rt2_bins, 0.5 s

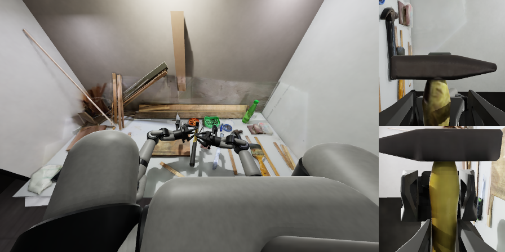R 450 19 193, 34 94 -1, -1 -1 -100, 25. L 490 22 198, 29 -96 -1, 1 -1 100, 49. Base. Camera 63 61 677, 70 0 -72, 0 -100 0

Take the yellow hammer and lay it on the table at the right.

0 108 94 121 108 108 147 255 119 178 126 151 122 134 112 128 128 128
